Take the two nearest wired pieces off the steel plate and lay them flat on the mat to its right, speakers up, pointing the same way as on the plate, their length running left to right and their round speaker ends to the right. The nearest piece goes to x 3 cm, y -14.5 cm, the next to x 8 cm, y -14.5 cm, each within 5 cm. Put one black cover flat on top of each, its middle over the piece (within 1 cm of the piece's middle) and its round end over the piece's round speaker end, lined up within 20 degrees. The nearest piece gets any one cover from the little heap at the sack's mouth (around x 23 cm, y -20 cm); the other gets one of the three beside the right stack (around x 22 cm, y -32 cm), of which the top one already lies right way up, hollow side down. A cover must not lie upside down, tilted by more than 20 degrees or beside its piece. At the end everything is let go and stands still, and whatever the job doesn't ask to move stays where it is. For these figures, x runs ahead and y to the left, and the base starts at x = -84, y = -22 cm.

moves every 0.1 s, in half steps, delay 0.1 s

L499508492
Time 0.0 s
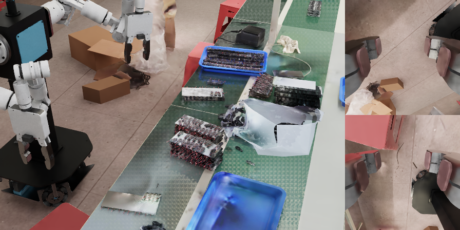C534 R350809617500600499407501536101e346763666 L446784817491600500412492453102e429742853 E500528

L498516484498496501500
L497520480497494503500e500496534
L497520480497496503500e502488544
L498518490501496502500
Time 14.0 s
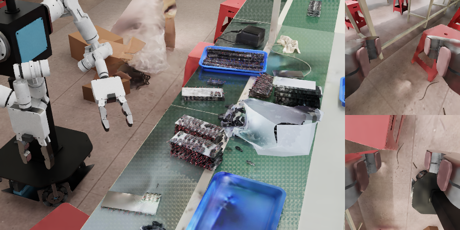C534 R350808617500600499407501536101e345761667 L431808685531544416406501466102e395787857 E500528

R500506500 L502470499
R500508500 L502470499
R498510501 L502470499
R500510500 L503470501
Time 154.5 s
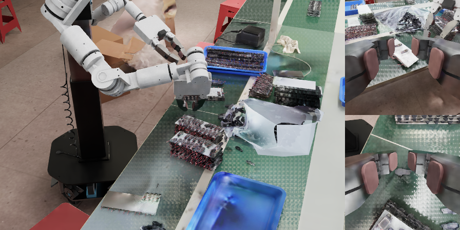C534 R518774674500587550600501499031e442701603 L508740730567546441432504426048e381731842 E500528

hold
hold
hold
hold
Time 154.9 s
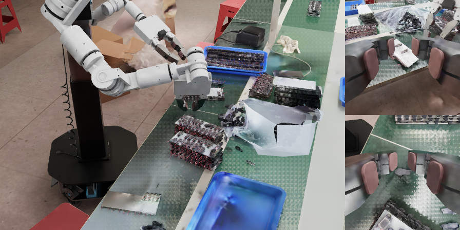C534 R518774674500587550600501499031e442701603 L508740730567546441432504426048e381731842 E500528

hold
hold
hold
hold
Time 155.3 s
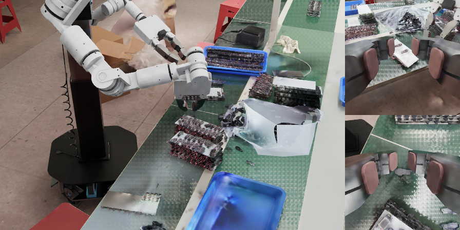C534 R518774674500587550600501499031e442701603 L508740730567546441432504426048e381731842 E500528

hold
hold
hold
hold
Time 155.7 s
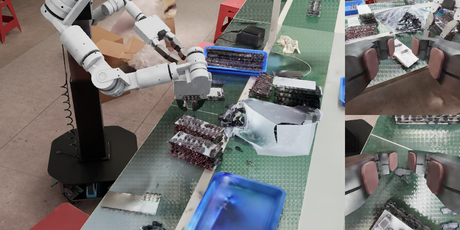C534 R518774674500587550600501499031e442701603 L508740730567546441432504426047e381731842 E500528

hold
hold
hold
hold
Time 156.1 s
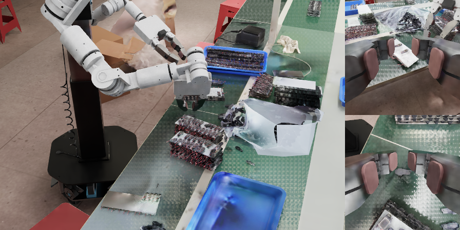C534 R518774674500587550600501499031e442701603 L508740730567546441432504426048e381731842 E500528

hold
hold
hold
hold
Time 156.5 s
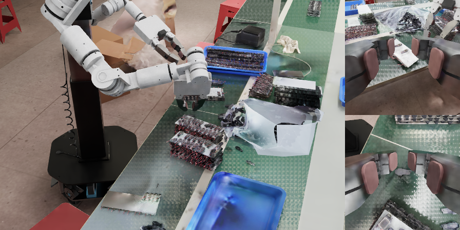C534 R518774674500587550600501499031e442701603 L508740730567546441432504426047e381731842 E500528

hold
hold
hold
hold
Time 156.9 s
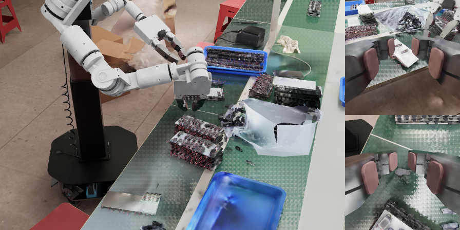C534 R518774674500587550600501499031e442701603 L508740730567546441432504426046e381731842 E500528

hold
hold
hold
hold
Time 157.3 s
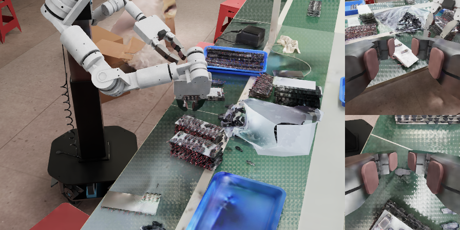C534 R518774674500587550600501499031e442701603 L508740730567546441432504426046e381731842 E500528

hold
hold
hold
hold
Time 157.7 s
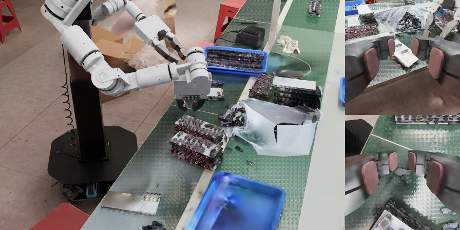C534 R518774674500587550600501499031e442701603 L508740730567546441432504426046e381731842 E500528

hold
hold
hold
hold
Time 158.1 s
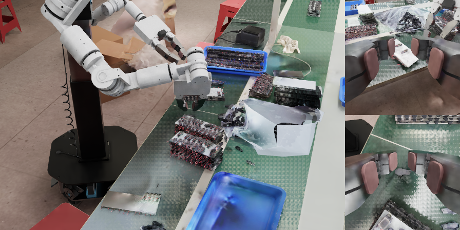C534 R518774674500587550600501499031e442701603 L508740730567546441432504426045e381731842 E500528

hold
hold
hold
hold
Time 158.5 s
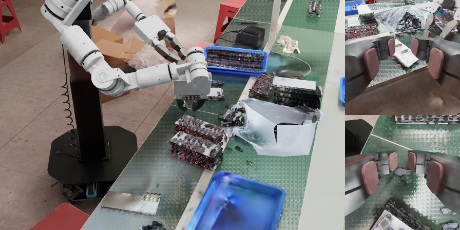C534 R518774674500587550600501499031e442701603 L508740730567546441432504426045e381731842 E500528

hold
hold
hold
hold
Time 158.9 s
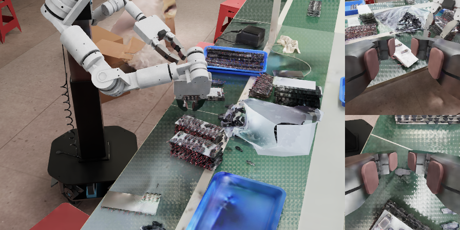C534 R518774674500587550600501499031e442701603 L508740730567546441432504426046e381731842 E500528

hold
hold
hold
hold
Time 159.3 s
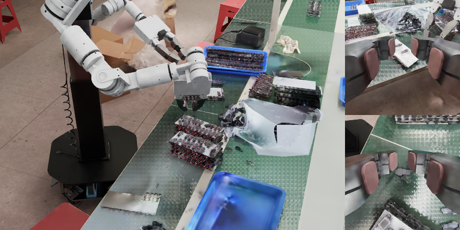C534 R518774674500587550600501499031e442701603 L508740730567546441432504426045e381731842 E500528

hold
hold
hold
hold
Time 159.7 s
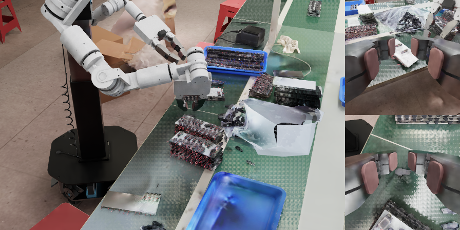C534 R518774674500587550600501499031e442701603 L508740730567546441432504426045e381731842 E500528

hold
hold
hold
hold
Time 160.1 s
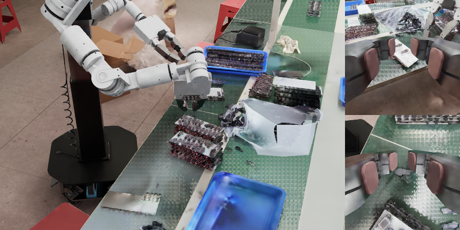C534 R518774674500587550600501499031e442701603 L508740730567546441432504426045e381731842 E500528

hold
hold
hold
hold
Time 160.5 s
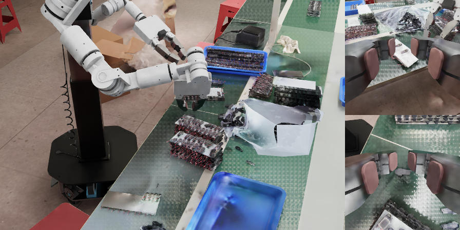C534 R518774674500587550600501499031e442701603 L508740730567546441432504426046e381731842 E500528

hold
hold
hold
hold
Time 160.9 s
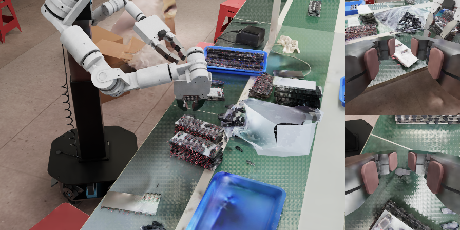C534 R518774674500587550600501499031e442701603 L508740730567546441432504426045e381731842 E500528

hold
hold
hold
hold
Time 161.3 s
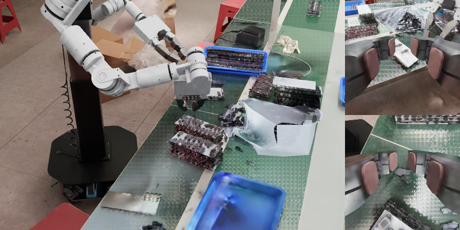C534 R518774674500587550600501499031e442701603 L508740730567546441432504426046e381731842 E500528

hold
hold
hold
hold
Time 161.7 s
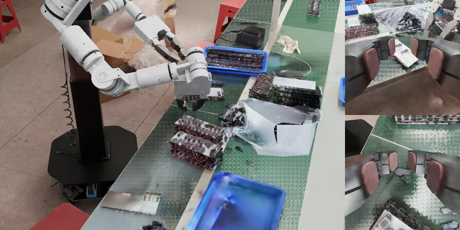C534 R518774674500587550600501499031e442701603 L508740730567546441432504426046e381731842 E500528

hold
hold
hold
hold
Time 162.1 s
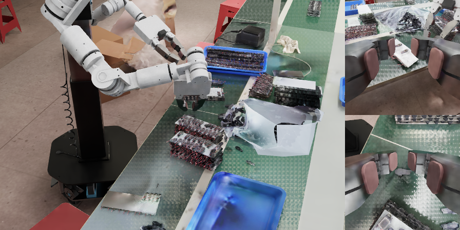C534 R518774674500587550600501499031e442701603 L508740730567546441432504426047e381731842 E500528

hold
hold
hold
hold
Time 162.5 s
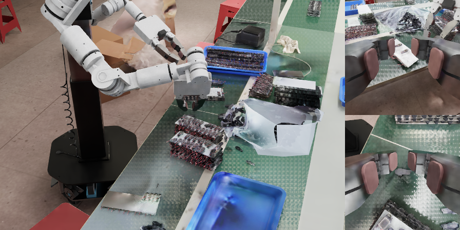C534 R518774674500587550600501499031e442701603 L508740730567546441432504426047e381731842 E500528

hold
R499488506508504501500
R501476510514506500500
R499476508516508500500
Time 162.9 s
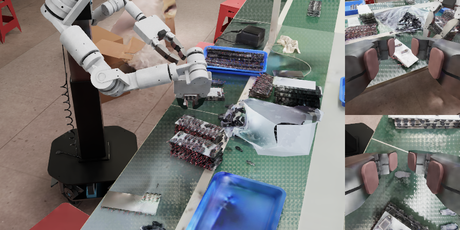C534 R518771675501585553600500497031e441702603 L508740730567546441432504426047e381731842 E500528

R499486504510504501500
R501490508512506500500
R506484519518508498500
R502488518520508501500
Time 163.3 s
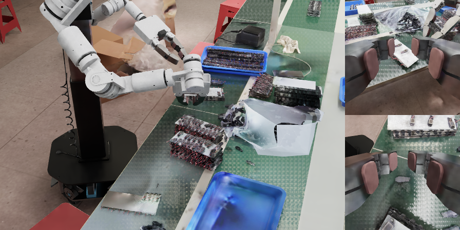C534 R518768677504579562600501492031e437703601 L508740730566546441432504426048e381731842 E500528

R500492512514506500500
R500496514512506500505
R503494523514506498505
R503494527516506498500
